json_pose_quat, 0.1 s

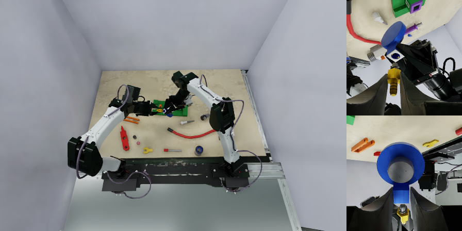R 309 48 159, -27 50 -82, -87 -49 -1, 22. L 289 90 202, 34 -55 -76, 88 -11 47, 18. Camera -163 8 966, 48 0 -88, -1 -100 -1
{"right": {"position": [0.309, 0.048, 0.159], "rotation": [0.154, -0.826, 0.478, 0.254], "gripper": 0.022}, "left": {"position": [0.289, 0.090, 0.202], "rotation": [0.343, 0.743, 0.574, -0.035], "gripper": 0.018}}

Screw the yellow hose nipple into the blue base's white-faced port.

{"right": {"gripper": 0.009}, "left": {"position": [0.292, 0.088, 0.197], "rotation": [0.340, 0.743, 0.575, -0.039], "gripper": 0.005}}
